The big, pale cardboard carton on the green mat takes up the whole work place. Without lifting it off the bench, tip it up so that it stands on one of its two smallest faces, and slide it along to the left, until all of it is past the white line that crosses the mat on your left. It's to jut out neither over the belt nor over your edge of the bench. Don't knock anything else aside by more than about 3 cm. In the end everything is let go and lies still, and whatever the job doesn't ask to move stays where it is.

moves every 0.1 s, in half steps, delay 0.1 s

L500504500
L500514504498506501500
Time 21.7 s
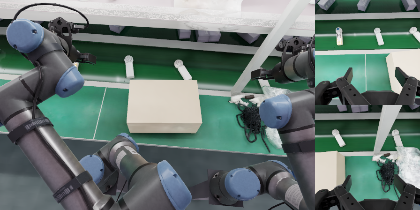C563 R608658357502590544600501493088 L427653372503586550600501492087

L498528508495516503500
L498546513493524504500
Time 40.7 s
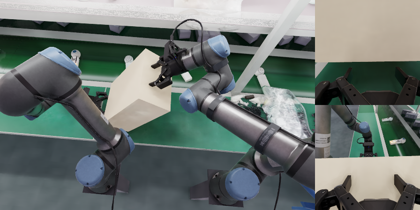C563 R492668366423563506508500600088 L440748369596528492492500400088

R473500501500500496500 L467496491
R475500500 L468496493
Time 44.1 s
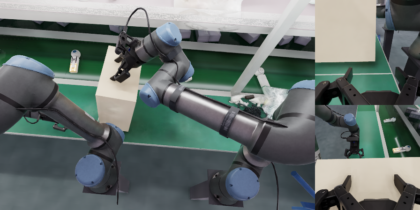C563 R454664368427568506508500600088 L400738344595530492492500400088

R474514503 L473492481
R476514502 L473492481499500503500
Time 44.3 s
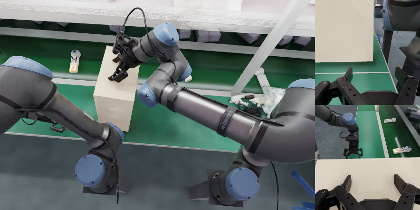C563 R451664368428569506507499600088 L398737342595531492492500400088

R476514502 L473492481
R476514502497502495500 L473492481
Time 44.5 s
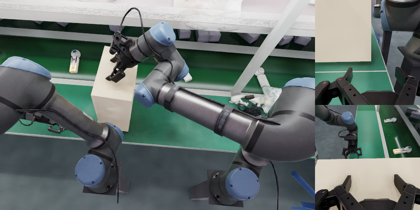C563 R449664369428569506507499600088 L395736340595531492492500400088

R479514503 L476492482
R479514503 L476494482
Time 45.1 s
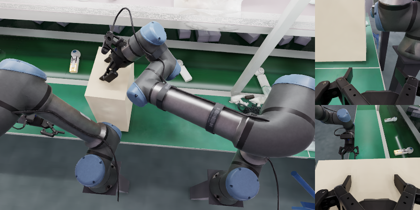C563 R442665369429570506508500600088 L389734335595531492492500400088

R477516504 L473494481501500502500
R479516503 L476494482
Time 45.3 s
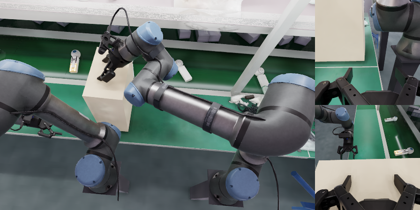C563 R440666369429570505508500600088 L387734333595532492492500400088

R480516502 L474494483
R483516503500500496500 L474492483
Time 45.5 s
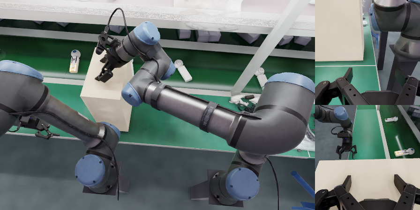C563 R438666369429570505507500600088 L384733331594532493492500400088

R485516502 L476492486
R488514502 L478492485
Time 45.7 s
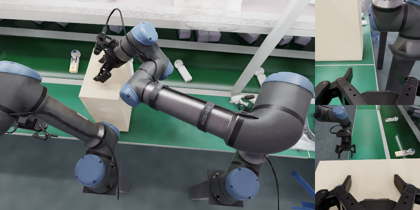C563 R436667369430571505507500600088 L382733330594532493492500400088

R490510503 L475492484
R490510503 L477494483
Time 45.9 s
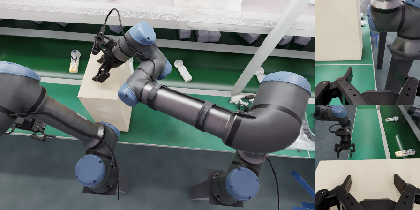C563 R435667370430571505507500600088 L380732329594532493492500400088

R495504503 L478494485501500502500
R498502501 L477492483
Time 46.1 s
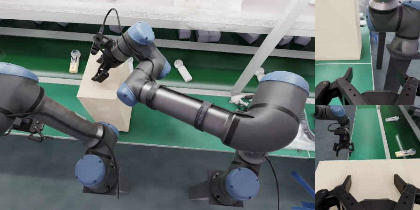C563 R435667370430571505507500600088 L378732328594532493492500400088

R501500502 L479492487
R501496502 L479490487
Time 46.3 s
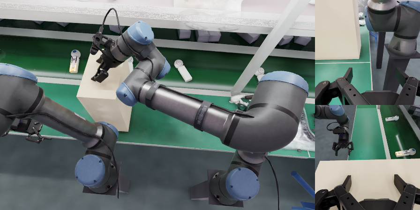C563 R435667370430571505507500600088 L376731326594533493492500400088

R501492502 L479492487
R501488502 L476492486
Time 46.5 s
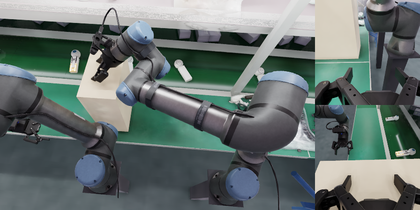C563 R435666370431572505507500600088 L374730325594533493492500400088

R500490500 L485494490
R502486499 L486494492
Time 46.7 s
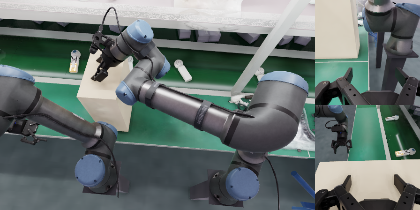C563 R435666370431572505507500600088 L373730324594533493492500400088

R503484501 L486492492
R504480500 L483492491499500503500
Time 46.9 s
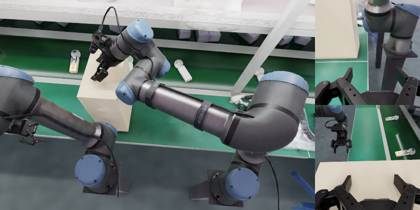C563 R435665370431572505507500600088 L372729323594533493492500400088

R503482501 L486492492
R503482498 L488494491
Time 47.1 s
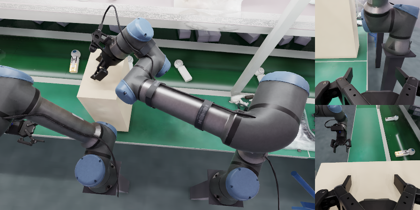C563 R435664370431572505507500600088 L371729322594533493492500400088

R502484499 L489494493
R506480499 L488488491
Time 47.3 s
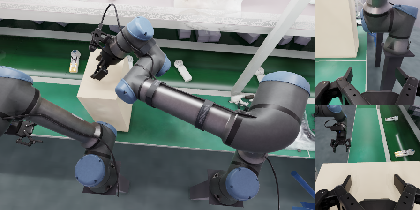C563 R435663370431572505507500600088 L370728322594534493492500400088

R512476500 L482480489
R515470498 L480474486
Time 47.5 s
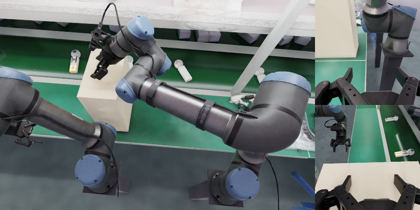C563 R436661370431572505508500600088 L368726321594534493492500400088

R513474499 L481476488
R506482499 L489486493
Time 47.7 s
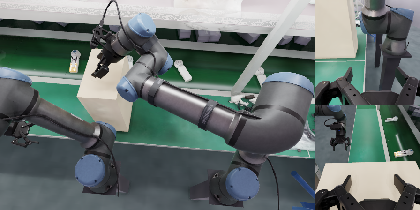C563 R437659370431572505507500600088 L367724320594534493492500400088

R503490501 L495494499
R502494499
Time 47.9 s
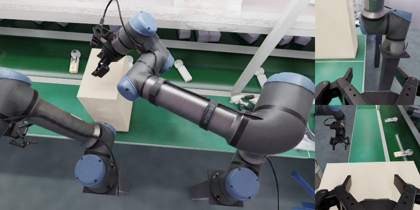C563 R437659370431572505508500600088 L366724319594534493492500400088

R502494499
R502496499
